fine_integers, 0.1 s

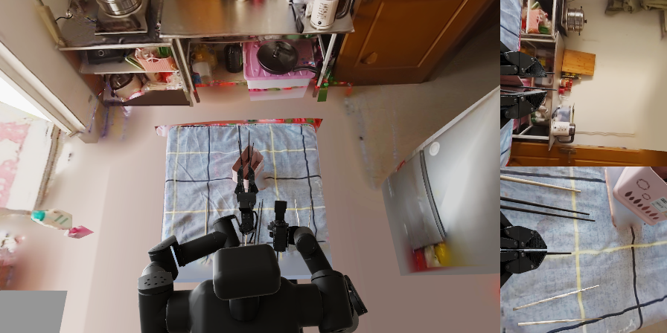R 313 -144 61, 40 -4 -92, -9 -100 0, 4. L 513 -7 229, 99 1 12, 0 -100 7, 24. Camera 38 -23 1377, 39 0 -92, -3 -100 -1
31337,-14378,6113,30511,-1357,6375,375,51337,-666,22927,20520,806,23174,2393

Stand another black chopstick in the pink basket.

31595,-14221,6728,30607,-1185,6859,0,50452,-705,22635,20907,640,22854,2530
